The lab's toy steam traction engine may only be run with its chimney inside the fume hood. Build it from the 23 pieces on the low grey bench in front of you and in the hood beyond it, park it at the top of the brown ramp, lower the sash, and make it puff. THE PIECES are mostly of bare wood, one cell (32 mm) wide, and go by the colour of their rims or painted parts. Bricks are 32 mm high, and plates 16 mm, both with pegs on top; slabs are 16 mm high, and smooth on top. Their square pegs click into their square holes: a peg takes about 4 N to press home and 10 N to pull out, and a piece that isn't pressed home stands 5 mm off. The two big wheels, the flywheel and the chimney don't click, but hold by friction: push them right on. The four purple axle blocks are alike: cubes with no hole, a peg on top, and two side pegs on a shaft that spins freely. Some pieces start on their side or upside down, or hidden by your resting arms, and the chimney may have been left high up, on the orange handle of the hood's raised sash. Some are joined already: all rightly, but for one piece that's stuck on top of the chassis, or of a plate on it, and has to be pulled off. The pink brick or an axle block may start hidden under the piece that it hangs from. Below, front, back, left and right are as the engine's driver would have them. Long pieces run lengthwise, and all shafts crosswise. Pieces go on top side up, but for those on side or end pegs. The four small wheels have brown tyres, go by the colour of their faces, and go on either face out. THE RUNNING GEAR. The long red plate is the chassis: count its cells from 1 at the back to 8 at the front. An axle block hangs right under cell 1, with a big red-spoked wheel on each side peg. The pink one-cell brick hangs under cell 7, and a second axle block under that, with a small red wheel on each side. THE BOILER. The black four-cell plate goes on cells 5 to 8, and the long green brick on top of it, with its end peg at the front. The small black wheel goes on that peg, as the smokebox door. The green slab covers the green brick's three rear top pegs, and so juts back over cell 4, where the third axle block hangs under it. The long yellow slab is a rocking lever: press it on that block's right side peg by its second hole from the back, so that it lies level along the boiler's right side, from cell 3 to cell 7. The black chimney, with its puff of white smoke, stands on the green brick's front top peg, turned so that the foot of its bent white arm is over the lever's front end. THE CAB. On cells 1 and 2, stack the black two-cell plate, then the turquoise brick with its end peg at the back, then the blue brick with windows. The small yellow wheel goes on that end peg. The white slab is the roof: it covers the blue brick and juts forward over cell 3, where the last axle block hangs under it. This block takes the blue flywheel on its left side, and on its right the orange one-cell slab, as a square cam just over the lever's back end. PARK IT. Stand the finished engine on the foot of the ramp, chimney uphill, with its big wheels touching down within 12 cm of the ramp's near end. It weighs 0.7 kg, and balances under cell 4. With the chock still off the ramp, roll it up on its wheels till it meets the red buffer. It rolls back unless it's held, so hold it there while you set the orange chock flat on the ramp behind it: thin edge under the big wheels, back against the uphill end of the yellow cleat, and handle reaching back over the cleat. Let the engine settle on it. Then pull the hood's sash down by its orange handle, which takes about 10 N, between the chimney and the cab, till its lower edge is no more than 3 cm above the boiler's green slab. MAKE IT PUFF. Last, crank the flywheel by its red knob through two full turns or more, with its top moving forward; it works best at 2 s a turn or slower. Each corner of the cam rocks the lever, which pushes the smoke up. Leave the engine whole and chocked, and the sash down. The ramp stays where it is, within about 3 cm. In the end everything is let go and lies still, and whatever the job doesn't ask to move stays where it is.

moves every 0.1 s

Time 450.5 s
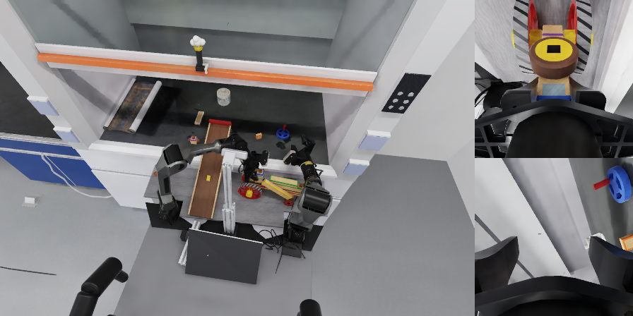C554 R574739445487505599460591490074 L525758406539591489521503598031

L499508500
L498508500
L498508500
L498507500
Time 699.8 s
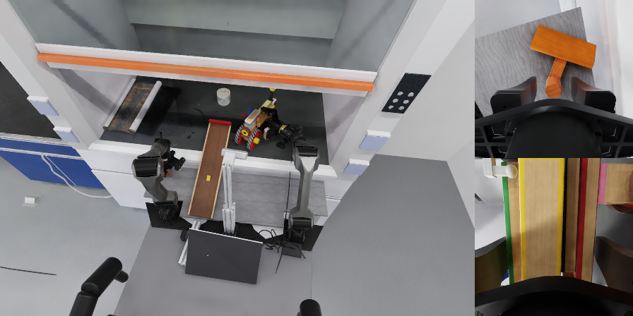C554 R535749499432503573502600498086 L412784429487599502535502594047

R497496503502499502500
R497497502
R497497501
R497497501
R497497501
R497497501
R497497501
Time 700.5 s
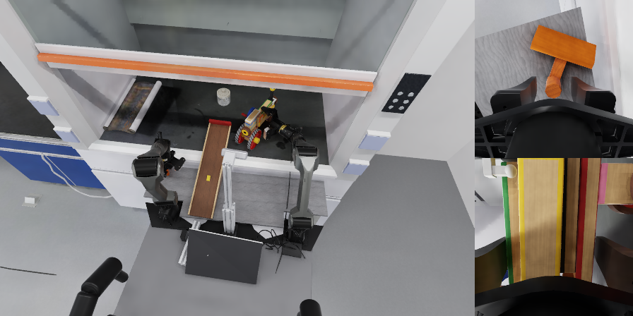C554 R535749499432502573501600499086 L412784429487599502535502594047

R497497501
R497498500
hold
hold
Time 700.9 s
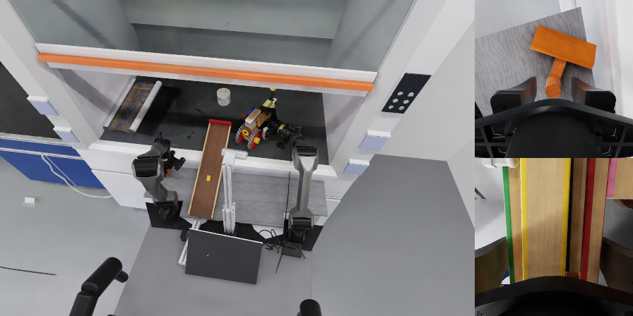C554 R533748499431501572501600499086 L412784429487599502535502594047

R502500500
R502500500
R502500500
R502500500
R502500500
R502500500
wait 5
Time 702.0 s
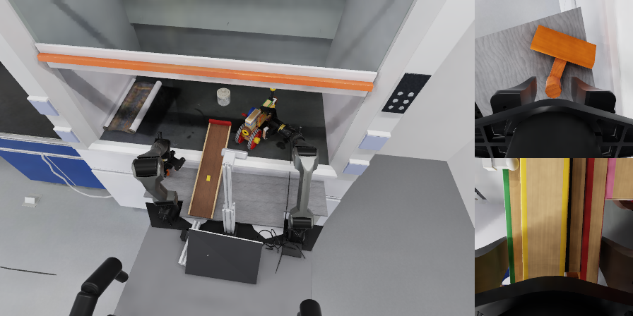C554 R534748499431501572500600499086 L412784429487599502535502594047

R500500500500500500478 L500500500500499500460
R500500500500500500478 L500500500500499500460
R500500500500500500486 L500500500500500500474
R500500500500500500486 L500500500500500500487
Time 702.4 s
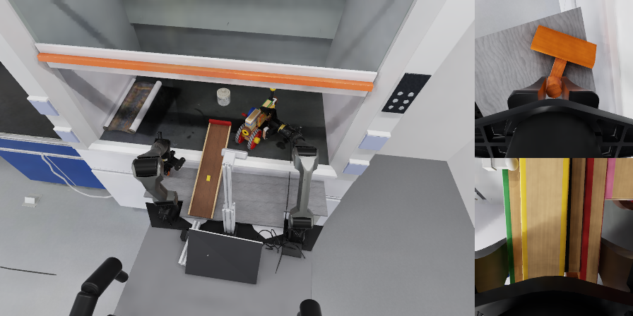C554 R534748499431501572500600499079 L412784429487599502535502594020

R500500500500500500486 L500500500500500500487
L500500500500500500487
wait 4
R499483497502500501490
R498467494503499503490
R495458483503498502490
R493450473504497501490
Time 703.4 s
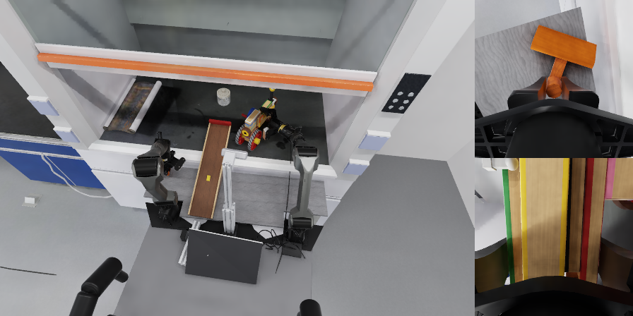C554 R533748497430505572503600497079 L412784429487599502535502594020

R489446464507496501490
R486442460510495503490
R487444468511496504490
R483448466512495504490
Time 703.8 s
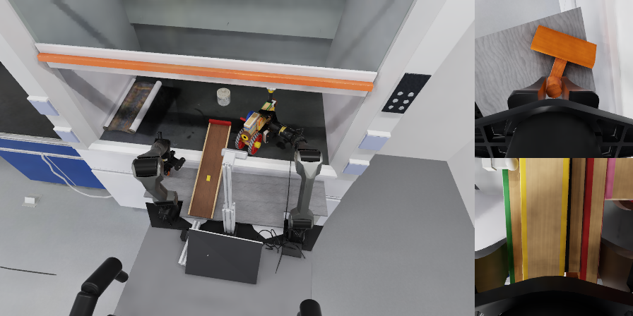C554 R531742487429507570507600497079 L412784429487599502535502594020

R479451461512494504490
R481455467511494505490
R480455465511493505490
R479456462511493506490
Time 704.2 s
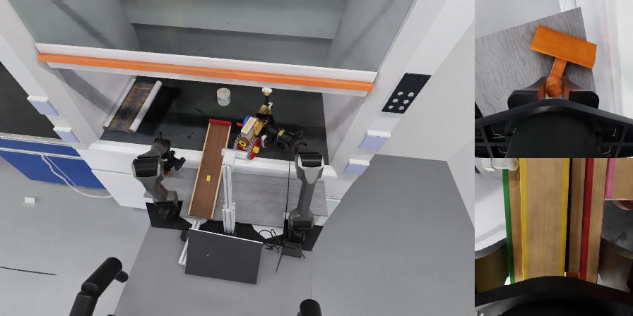C554 R527739476426507567510600501079 L412784429487599502535502594020

R483459468510495506490
R481461466510494506490
R478462464510494506490
R481464470509495507490
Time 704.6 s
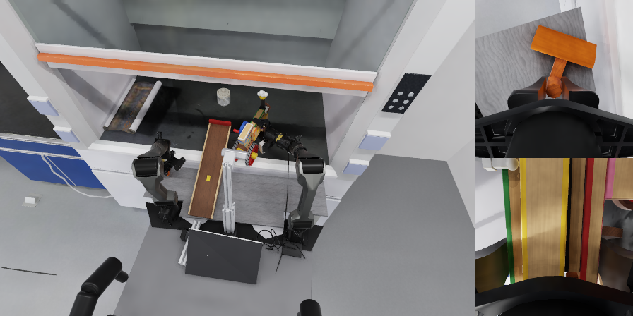C554 R522736466423506563512599505079 L412784429487599502535502594020

R478465470509495507490
R473465469509494508490
R477467474509495508490
R474469474508495508490
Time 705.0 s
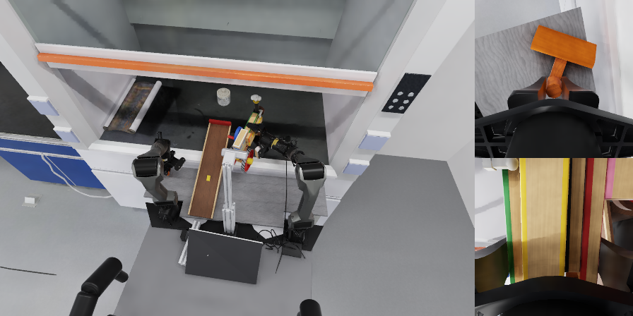C554 R515734457420504560512599509079 L412784429487599502535502594020

R470470472508495507490
R475471477507496507490
R475472475507495507490
R473473472507495507490
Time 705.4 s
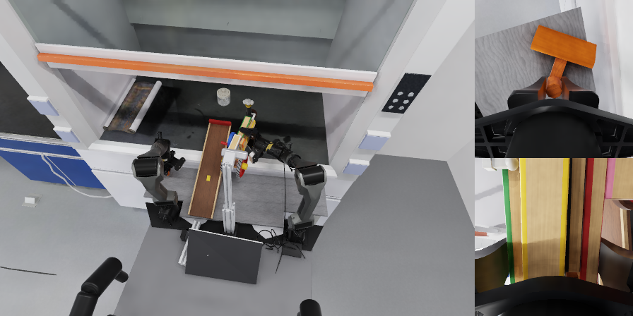C554 R507732449417503556512598513079 L412784429487599502535502594020

R478474477506496507490
R475475475506496508490
R472475472506495508490
R477475477506496508490
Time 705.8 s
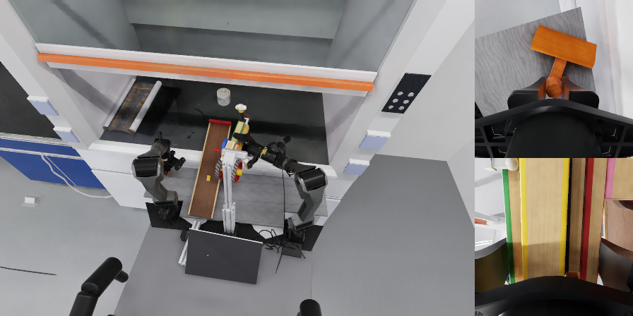C554 R499732440415502553512598515079 L412784429487599502535502594020

R474475477506495508490
R469475475506494508490
R474475480506495508490
R471475478506494509490
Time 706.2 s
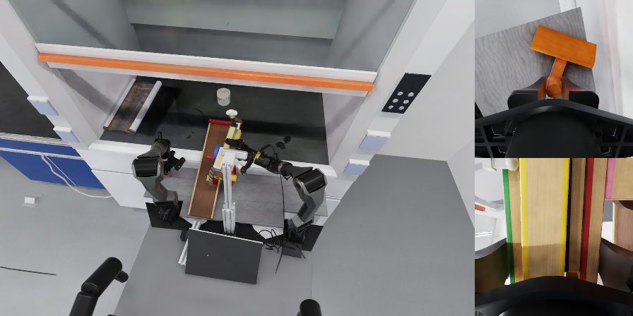C554 R490733433413502549512598518079 L412784429487599502535502594020

R467475476506494509490
R472475481506495509490
R470478479505494509490
R467482478505494508490
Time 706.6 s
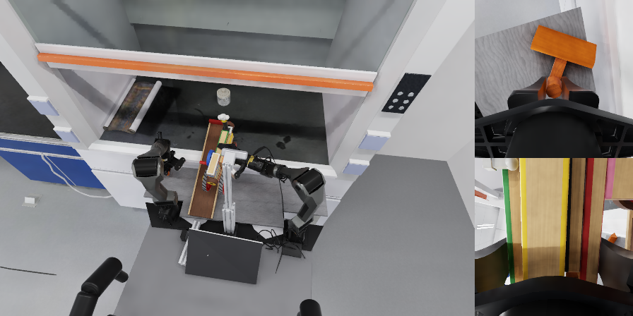C554 R482733426411501545511597520079 L412784429487599502535502594020

R471482482505495508490
R469484481505494508490
R469484481505494509490
R471482483505495510490
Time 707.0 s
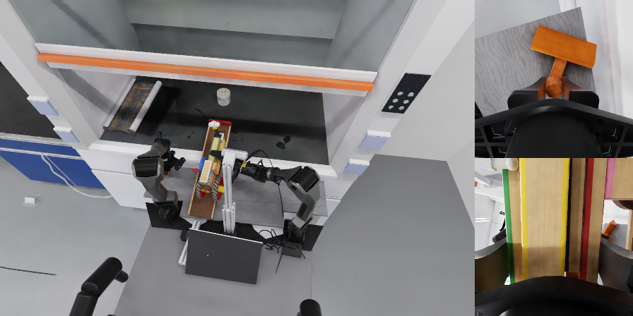C554 R474739421409504542513597520079 L412784429487599502535502594020

R474481486506495511490
R477479488506495512490
R481476490507495512490
R483473491507495513490
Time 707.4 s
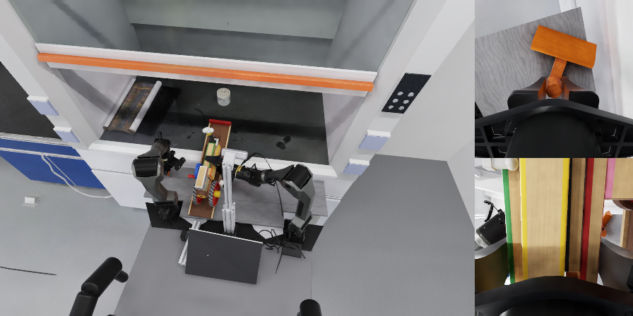C554 R469744418409506541515597519079 L412784429487599502535502594020

R486468492507496513490
R489467494507496513490
R491469495507496513490
R492471496507496513490
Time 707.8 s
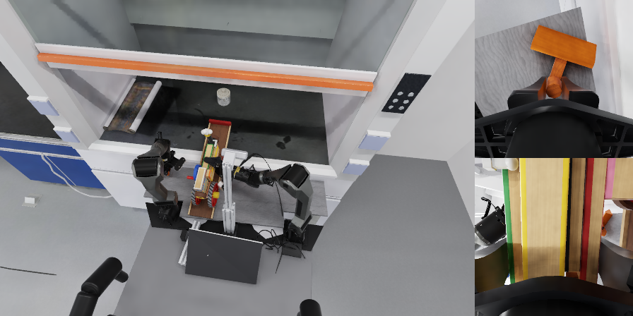C554 R468745417409505540514597520079 L412784429487599502535502594020

R492473497506496513490
R493475497506496512490
R493476498505497511490
R494475498505497511490
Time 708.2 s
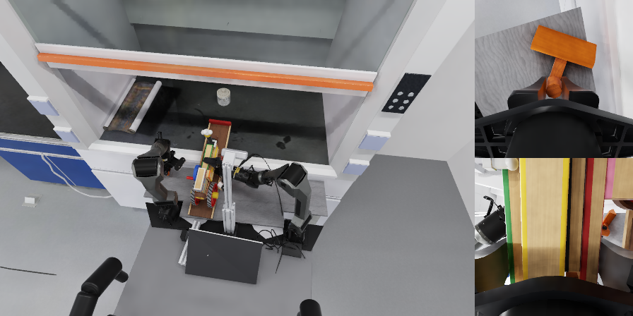C554 R467746417408502539511597521079 L412784429487599502535502594020

R494475498505497510490
R494475497505497510490
R495475498505497509490
R495475498505497509490
